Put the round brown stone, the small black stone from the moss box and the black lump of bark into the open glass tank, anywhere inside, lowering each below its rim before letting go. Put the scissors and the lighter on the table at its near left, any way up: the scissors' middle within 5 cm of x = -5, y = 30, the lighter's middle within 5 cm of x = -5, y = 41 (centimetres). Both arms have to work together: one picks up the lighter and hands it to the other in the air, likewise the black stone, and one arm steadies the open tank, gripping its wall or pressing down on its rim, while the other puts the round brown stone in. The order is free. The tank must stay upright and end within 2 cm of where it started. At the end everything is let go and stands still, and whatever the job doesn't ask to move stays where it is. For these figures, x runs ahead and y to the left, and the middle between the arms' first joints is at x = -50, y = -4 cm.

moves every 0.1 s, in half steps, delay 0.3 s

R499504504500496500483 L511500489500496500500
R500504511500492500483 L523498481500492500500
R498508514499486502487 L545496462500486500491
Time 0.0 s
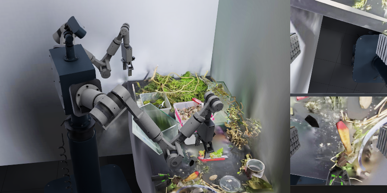C534 R568795561500600500535500406082e528764533 L470795750500600498540498408082e434773739

R496512520499480504500 L563494445502480501491
R494516526497474503500 L577492432502474501486
R493520529497468503500 L587492423500472500494e552476456
R491526533496462505495 L589492419500472500491e551470460
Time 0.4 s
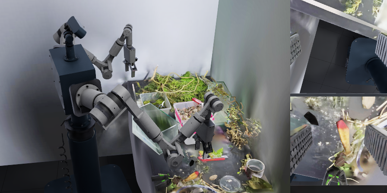C534 R567798563497600498545499411061e528764533 L479794742500600498550498413073e440771733

R490530537495458507495 L587492423503472499493
R489530539493456506493 L587496423503472499488
R489528539493456506500 L587500423502472501494
R490524535496462505500 L588510425502470501495e541462467
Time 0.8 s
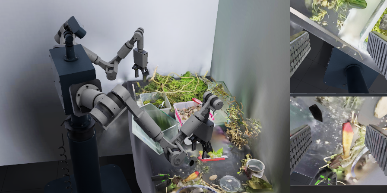C534 R565804568495600492569498427057e528764534 L497793725500600498569499428059e451766723

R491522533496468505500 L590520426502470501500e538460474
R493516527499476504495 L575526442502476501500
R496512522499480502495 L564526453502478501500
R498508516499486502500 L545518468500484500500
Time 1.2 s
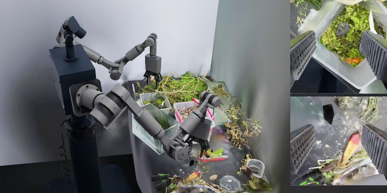C534 R562810575493599485587498451054e529762537 L517796709500600499584499446053e460759712

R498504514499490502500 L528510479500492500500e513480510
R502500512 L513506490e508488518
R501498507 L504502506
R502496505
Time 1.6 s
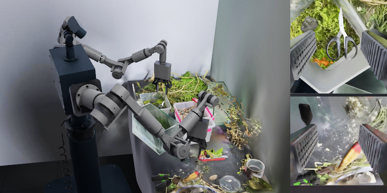C534 R561813577493598482592500462048e529762539 L527801700500600498590499457053e464754708

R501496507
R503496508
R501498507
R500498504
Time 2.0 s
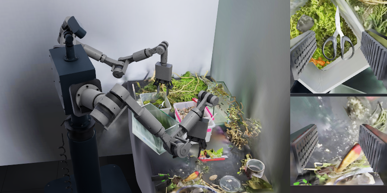C534 R561813578493598482593500462048e529762539 L527801700500600499590500457053e464753710

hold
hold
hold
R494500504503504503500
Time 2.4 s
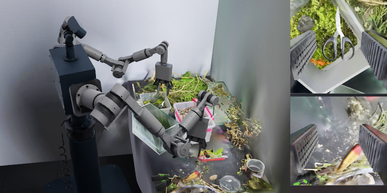C534 R561812578493598482593500462048e529762539 L527801700500600500590500457053e465753710

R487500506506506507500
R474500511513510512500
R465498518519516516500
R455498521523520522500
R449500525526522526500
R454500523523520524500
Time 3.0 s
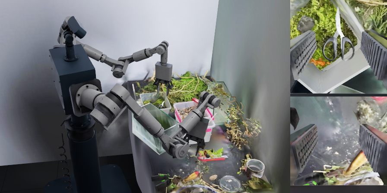C534 R557812581484599493589511456048e527764540 L527801700500600500590500457053e465753710

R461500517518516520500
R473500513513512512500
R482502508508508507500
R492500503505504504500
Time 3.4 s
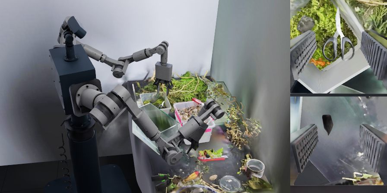C534 R547811586468594513578534448048e522768539 L527801700500600500590500457053e465753710

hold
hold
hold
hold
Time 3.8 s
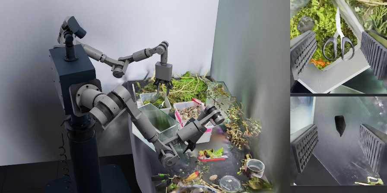C534 R545811587466592518575538446048e520770540 L527801700500600500590500457053e464753710

R497506501495498496500 L496512499507496499492
R494514504489496491500 L491526496513494494492
R486524507481490484492 L486544492519492490480
R481532510477486478492 L483558493525488491487e465538497
R481532510478488480489 L494556498515494495491e480520518
R486526507479490483500 L510546508
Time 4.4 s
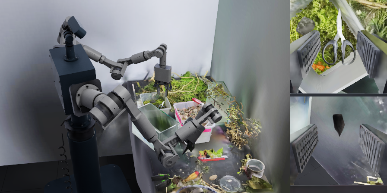C534 R543815587471595508579529446046e518771541 L527806700504599509593499462039e462756709

R489528506489492489500 L509534510
R490530504 L504526506
R493530497 L500522504e503494531
R494526498 L499518504e503492536
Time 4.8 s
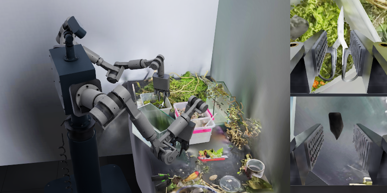C534 R540821590484598494586511450035e515773543 L527815700507599515593499464027e458760710

R496516499 L500508511
R498504499
R500500500500500500466 L500502500500500500473
R500500500500500500466 L500502500500500500473
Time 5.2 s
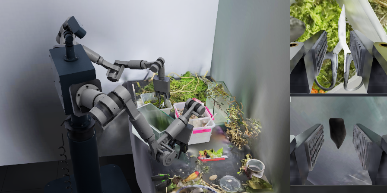C534 R539826589484598494586511449035e512774543 L527819701506599516593500464027e458760714

R500500500500500500478 L500500500500500500482
R500500500500500500483 Le504494512
R500500500500500500483 Le504494512
R500500500500500500483
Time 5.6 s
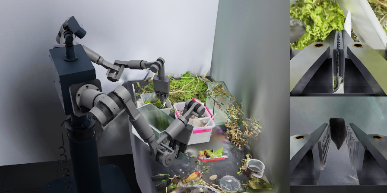C534 R539826589484598494586511449019e512774542 L527819701507599516593499464000e458760714

hold
hold
hold
L492502499
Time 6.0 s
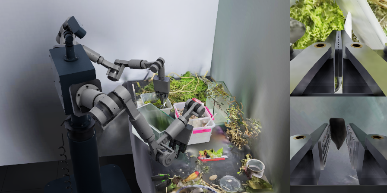C534 R539826589484598494586511449019e512774542 L528819701507598516593499464000e458759715

L486500497
L484500496
L483502495e497498523
L483502493e500494528
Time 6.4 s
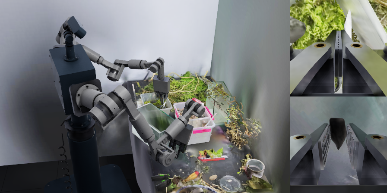C534 R539826589484598494586511449019e512774542 L526819701507599516593499464000e458760716

L485500500
L493500501
hold
hold
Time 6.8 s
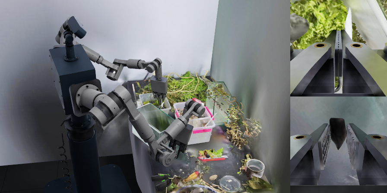C534 R539826589484598494586511449019e512774542 L523819699507599516593499464000e457760719

hold
L500498500
L500496500
L496498499
L492500499e503492519
L488500497e503492525
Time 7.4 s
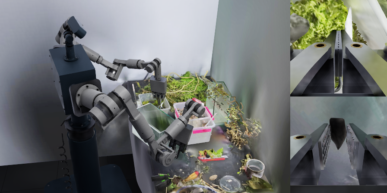C534 R539826589484598494586511449019e512774542 L523819700507599516593499464000e456760720

L487498501
L488500497
L493500497
L496500499e504492512
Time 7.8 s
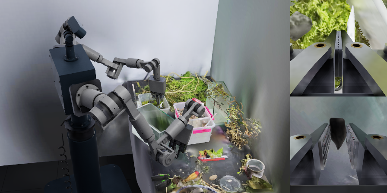C534 R539826589484598494586511449019e512774542 L520819699507599516593499464000e456760723

Le506492513
L501498503
hold
hold
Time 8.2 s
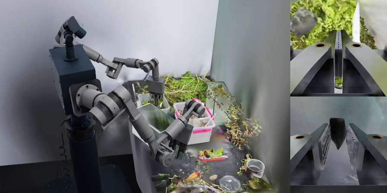C534 R539826589484598494586511449019e512774542 L519819699506599516593500464000e456760724

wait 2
L502490501500500500514
L504478501500500500508
L513488499500502500522
L525498497500504500516
L523502496502506501524e519474506
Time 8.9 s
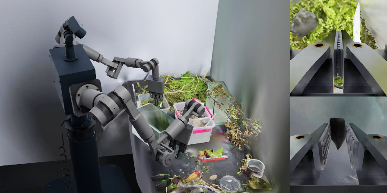C534 R539826589484598494586511449019e512774542 L519817699506599516593500464007e457758724

L520504497502504501515e518474509
L512502503500502500509
L503498503
hold
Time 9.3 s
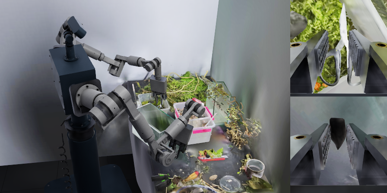C534 R539826589484598494586511449019e512774542 L524817698506599516592500461030e460755724

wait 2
L496500499500486500507
L493500497500474500507
L489500496500462500515
L487498495500452500512
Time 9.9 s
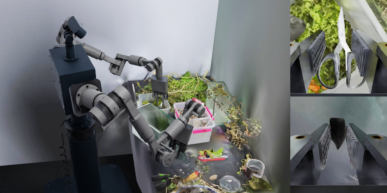C534 R539826589484598494586511449019e512774542 L524817698506599516594500465032e461754724

L496500494500468500512
L504504495500486500506e509486504
L503510499e508486512
L501514503
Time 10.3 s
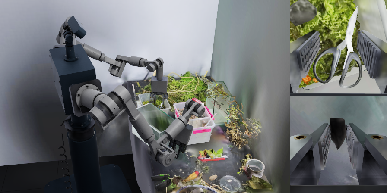C534 R539826589484598494586511449019e512774542 L522817698501599517600500493046e462754721

L501514503
L500514500
L500508500
Le503494508
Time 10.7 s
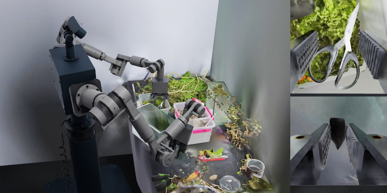C534 R539826589484598494586511449019e512774542 L522819697501599517600500496048e462753722

Le503494508
hold
hold
hold
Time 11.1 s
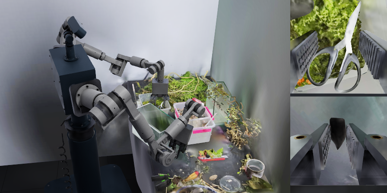C534 R539826589484598494586511449019e512774542 L523820697501599517600500495048e462753722

L501500503500506500496
L505500504500512500500
L508498507500520500485
L510496508501526498487
L508498507501520498487
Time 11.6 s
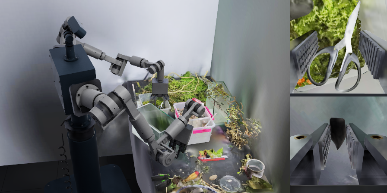C534 R539826589484598494586511449018e512774542 L523820697501599517600500491046e462752723

L504500506500514500495e505486519
L503500503500506500468e507484516
L504498506502502501468
L501498503500500500469
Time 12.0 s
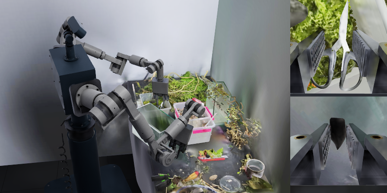C534 R539826589484598494586511449018e512774542 L525820698505599516597499476032e462751726

L500500500500500500469
L500502500500500500469
hold
hold
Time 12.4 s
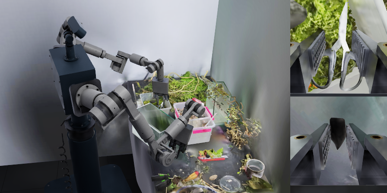C534 R539826589484598494586511449018e513774543 L525820699505599516597499475031e463750727

R503488499 L498490499
R505478498 L496478499
R509470499 L496470499
R511460500 L498464499
R508466501 L498470499
R508474501 L498476499
R504486500 L500488500
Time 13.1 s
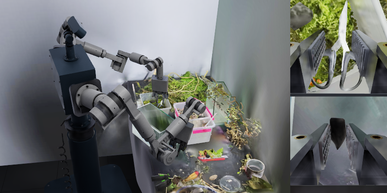C534 R540820589483598493586511450018e514773543 L524815699504598517597500475031e464749728

R502496501 L503496499
hold
hold
hold
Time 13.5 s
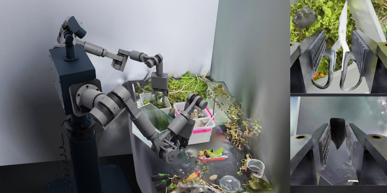C534 R541817589484598493586511450018e517771544 L523812699505598517597500475031e465747729

R505486504504504500490 L496488500500496500490
R509470506509506499490 L490478503500490500490
R515440510517510496490 L480464511500480500490
R522420515522514494490 L470454522500470500490
R529402520528518494490 L455468547498464499490
R530390523533520494490 L443484568498460499490
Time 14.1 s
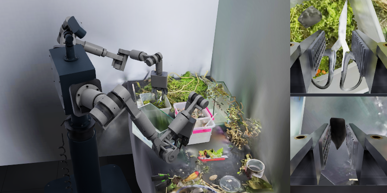C534 R542810590484599501583514447018e518770545 L521807700503598518599500484031e464747731

R508394540528522494490 L435496575500458500490
R486404557525524497490 L436502580499458502490
R450440575510518502490 L435502582499458502490
R424478582491512505490e481482568 L436504580500460500490e444544527
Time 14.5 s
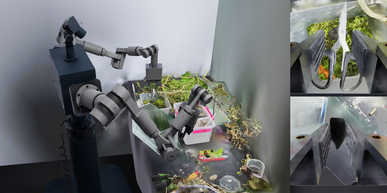C534 R547788595491597524575523438018e520766551 L509802713498598517599499514031e459751738

R412492585488508508490e475484561 L436508578498458499490e442550516
R411498581488506508490 L435514575497454501490
R410516574486508507490 L457548547499474502490
R408532569486508507495 L481578520500492500490e450548486
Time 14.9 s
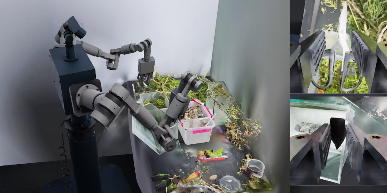C534 R533780612490597524565525428018e516763565 L496802730493599515589500545031e448758745

R426568539480502507500e469514507 L488574508e461546469
R445598508475498507500e489524474 L493558501
R500500500500500500500 L500500500
R500500500500500500500 L500500500
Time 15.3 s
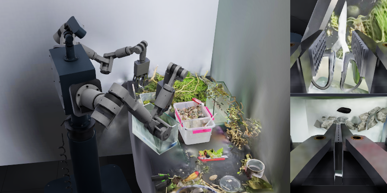C534 R515787627486598514561520423000e508762574 L490814738491598514583500556030e439766746

R497524503 L507512499
R491514496 L496508499
L500500500
hold
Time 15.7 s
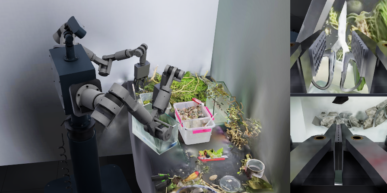C534 R513794625485598508561516422000e508764572 L490817738490599514583500556030e437768745

hold
R501510503502500494514 L501508498
R504518506504500489508 L500518500
R504534512508500480520 L497524501
R507548516512498470513e506528442 L497526501e487518480
R505558515512498464528e512530427 L498524499e488520476
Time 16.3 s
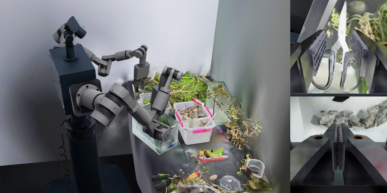C534 R513795627489599510561515422008e507766569 L490819737491599514583500556030e436769744

R510562513511498461521 L499520497
R506558513512498466528 L498510499500500500517
R501552513512498470518e500518446 L498502499500500500517
R500538506506498479517e518504460 L500500500500500500516
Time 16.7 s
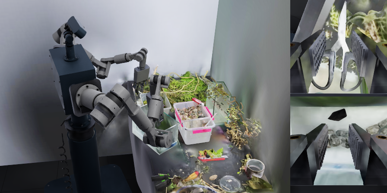C534 R516806631515597520564506424035e507772559 L490824737491599514583500556030e434771742

R502524501503498486508 L500500500500500500507
R501512503503500493505 Le498506488
R498504499e507496499 Le498506488
Re511494500
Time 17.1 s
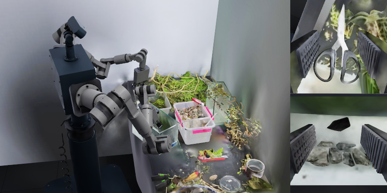C534 R517814634532591528566500424055e506775550 L490824737491599514583500556044e433772741

hold
hold
hold
R504506501499500502500 L500484500500504500500
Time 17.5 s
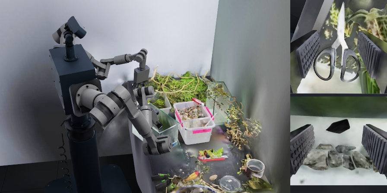C534 R516815633532591527565499424055e506775549 L490824737491599514583499556044e433772740

R505514504 L500468500498508499500
R506518507497500503500 L503438499496516499500
R508520507496500505500e527482507 L505412498496522499500
R506520507496500505496e533480505 L532418468497530497505
R513518505 L553428437497538497505
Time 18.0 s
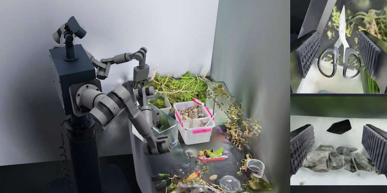C534 R517818634531592526565499424055e507774549 L489817737491599513587501550044e436770740

R509516504497500501500 L566462417494536498510
R505514504 L576492408495530496508
R505512504e515490500 L567500415497526497510e548478446
R503512503e520488499 L558502426498522499507
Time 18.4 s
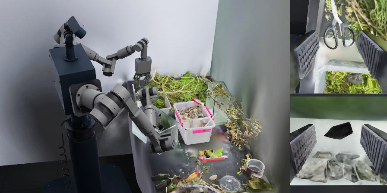C534 R519822635529593524565499424051e511772550 L499803726497599512596500527049e447764737

R506512502 L541502447498516499506
R504510501 L524500467500510500500
R502506501 L511500483
Le504494506
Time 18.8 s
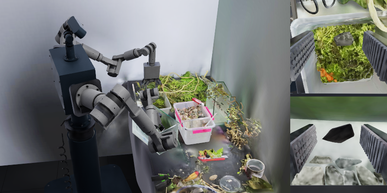C534 R520824637528593524565499424051e513771550 L511804709500600510599499510057e455759729

Le501496509
hold
hold
hold
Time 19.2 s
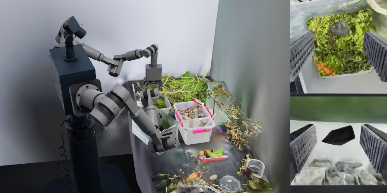C534 R520825637528593524565499424051e513771550 L512804708499599510600500508057e457758727

R500500500500500500493 L502516501494500500500
R498500499500500500493 L502534501489500500500
R498500499500500500486 L499552504487500499500
R500500500500500500492 L500562504486500498500
R500500500500500500461e514488502 L496558511491500501500
